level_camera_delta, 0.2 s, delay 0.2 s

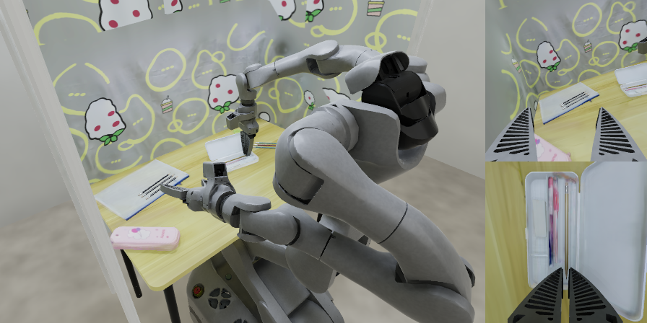R 20 744 1161, 0 100 -1, -52 1 86, 10. L -174 561 697, -59 34 73, 81 28 52, 119. Camera 765, 0 56 83, 100 0 0

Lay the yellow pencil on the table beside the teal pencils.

R499503501500500500501 L500500500500500500499
